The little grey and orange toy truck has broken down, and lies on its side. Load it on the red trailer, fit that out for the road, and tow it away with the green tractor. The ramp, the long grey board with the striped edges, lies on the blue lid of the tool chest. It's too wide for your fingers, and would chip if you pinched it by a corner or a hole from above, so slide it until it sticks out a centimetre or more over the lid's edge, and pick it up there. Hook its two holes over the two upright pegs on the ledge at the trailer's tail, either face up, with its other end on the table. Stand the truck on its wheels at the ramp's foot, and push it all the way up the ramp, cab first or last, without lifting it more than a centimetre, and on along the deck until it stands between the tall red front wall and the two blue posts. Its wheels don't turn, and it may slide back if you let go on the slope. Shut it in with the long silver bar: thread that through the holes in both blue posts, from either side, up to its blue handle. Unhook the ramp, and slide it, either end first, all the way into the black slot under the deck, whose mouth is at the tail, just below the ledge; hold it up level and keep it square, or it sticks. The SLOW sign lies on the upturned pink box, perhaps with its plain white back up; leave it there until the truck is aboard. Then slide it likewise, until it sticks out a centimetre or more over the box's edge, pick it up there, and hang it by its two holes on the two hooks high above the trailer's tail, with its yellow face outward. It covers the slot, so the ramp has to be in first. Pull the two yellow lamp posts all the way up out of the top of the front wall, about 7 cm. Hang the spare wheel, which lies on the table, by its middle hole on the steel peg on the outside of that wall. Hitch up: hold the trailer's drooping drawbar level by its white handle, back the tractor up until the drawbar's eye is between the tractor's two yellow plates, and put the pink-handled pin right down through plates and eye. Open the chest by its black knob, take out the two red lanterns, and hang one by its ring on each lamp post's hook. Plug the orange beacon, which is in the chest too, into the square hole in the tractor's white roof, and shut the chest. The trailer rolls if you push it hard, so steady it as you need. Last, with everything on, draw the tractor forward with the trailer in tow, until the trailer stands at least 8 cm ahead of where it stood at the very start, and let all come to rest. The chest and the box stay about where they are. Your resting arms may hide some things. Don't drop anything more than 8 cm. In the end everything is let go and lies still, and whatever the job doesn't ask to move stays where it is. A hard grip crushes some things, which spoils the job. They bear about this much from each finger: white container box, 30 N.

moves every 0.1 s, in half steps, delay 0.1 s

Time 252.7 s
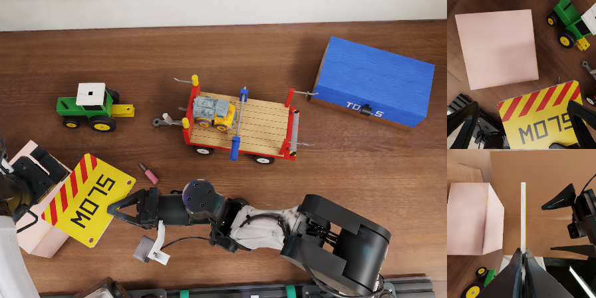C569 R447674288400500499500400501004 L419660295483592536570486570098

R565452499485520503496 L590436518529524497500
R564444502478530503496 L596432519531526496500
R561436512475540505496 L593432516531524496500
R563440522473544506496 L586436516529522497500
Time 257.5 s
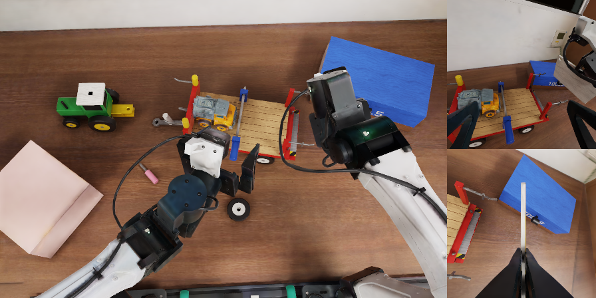C569 R561671336533575558591459502004 L506660319547517587588483455098

R491598530482546520496 L548558496506522513500
R472576526489536515496 L548560496507522514500
R455540530501526512496 L547558494507522514500
R465508526507516507496 L544556494507522514500
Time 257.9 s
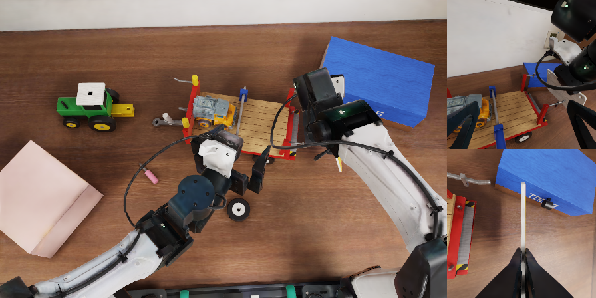C569 R560684337537582544593464490004 L512665321552512584585487449098

R474498522508508504496 L544556494506522513500
R490498517504506499496 L543554492508520512500
R492498517 L540552492506520513500
R492498517 L534548489503518512500
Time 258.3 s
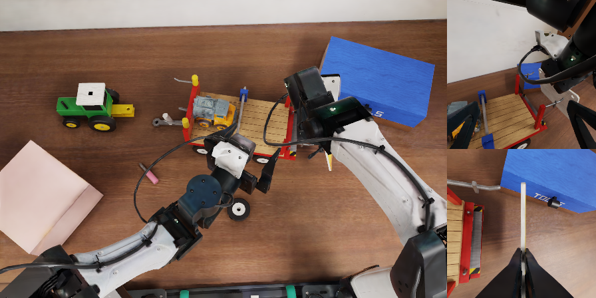C569 R558685338536582544593467485004 L518670322558508581581493442098

R492498517 L529540490503516512500
R495500513 L527534489504514509500
R496500508 L525532490503514508500
R498498504 L525530490503514508500
